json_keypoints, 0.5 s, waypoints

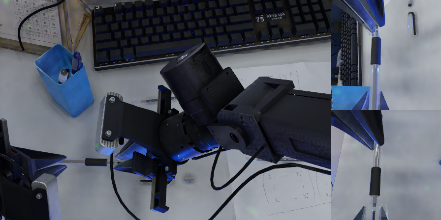R 288 96 98, 2 76 -65, 100 -4 -1, 14. L 286 187 98, 56 -68 -47, -62 3 -79, 10. Camera -5 0 715, 52 5 -85, 1 -100 -6
{"right": {"points": [285.7, 4.7, 176.1, 271.3, 96.4, 98.2, 305.1, 95.1, 97.9]}, "left": {"points": [218.7, 268.9, 154.5, 277.3, 187.8, 86.5, 295.6, 186.9, 110.0]}}

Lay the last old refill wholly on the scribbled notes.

{"right": {"points": [285.7, -2.9, 176.2, 278.4, 88.5, 98.2, 298.4, 87.8, 98.1]}, "left": {"points": [218.4, 268.8, 154.1, 280.1, 187.6, 90.0, 292.4, 187.0, 105.8]}}
